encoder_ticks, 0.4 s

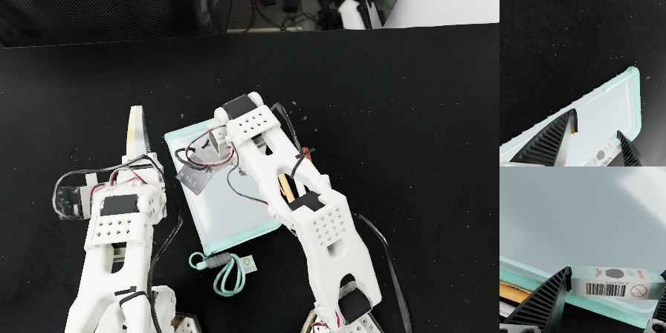R joints -30 44 -42 86 23, 240 28 33, 5 3 -100, 64 76 5, 58. L joints -13 -40 56 41 3, 199 132 70, 56 2 -83, 82 10 56, 114. Camera -17 13 532, 45 -2 -89, -1 -100 1
1708,2544,1566,3025,2311,58,1903,1598,2683,2519,2083,114

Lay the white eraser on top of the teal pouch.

1705,2557,1564,3002,2319,47,1902,1598,2688,2520,2081,114
